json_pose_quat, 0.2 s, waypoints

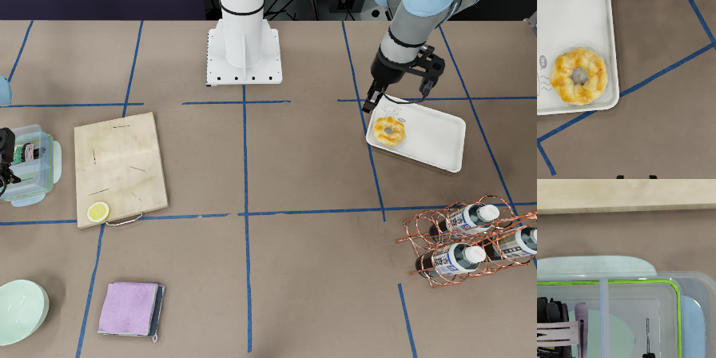R 484 -642 46, 0 0 -100, 98 22 0, 1. L 384 318 205, 0 1 -100, 86 -51 0, 24. Camera 853 1 810, -41 6 -91, 6 100 4
{"right": {"position": [0.484, -0.642, 0.046], "rotation": [0.003, 0.625, 0.780, 0.001], "gripper": 0.001}, "left": {"position": [0.384, 0.318, 0.205], "rotation": [0.003, -0.869, -0.495, -0.002], "gripper": 0.024}}

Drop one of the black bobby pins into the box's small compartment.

{"right": {"position": [0.484, -0.643, 0.049], "rotation": [0.002, 0.625, 0.781, 0.000], "gripper": 0.016}, "left": {"rotation": [0.003, -0.868, -0.496, -0.003]}}
